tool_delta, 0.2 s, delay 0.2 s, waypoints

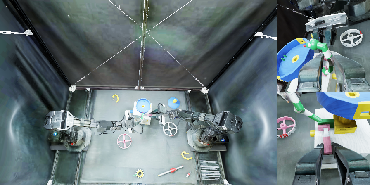R 124 1092 373, -89 46 10, 11 0 99, 13. L 57 1023 327, 92 24 31, 20 38 -90, 10. Camera 1236, 3 89 46, 100 -3 0

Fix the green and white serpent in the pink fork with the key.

R503500506500500500488 L500500500499500499490
